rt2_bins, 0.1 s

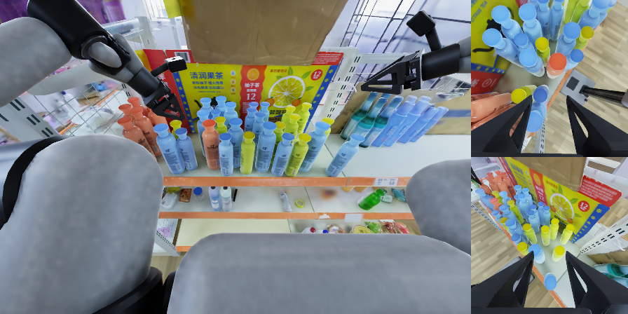R 492 -300 339, 57 58 -58, 72 -70 1, 54. L 472 233 261, 24 -45 -86, -85 -52 3, 59. Base. Camera 66 60 494, 69 0 -72, 1 -100 0

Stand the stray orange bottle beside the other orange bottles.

0 128 128 128 128 128 128 98 127 120 127 130 127 122 63 128 128 128
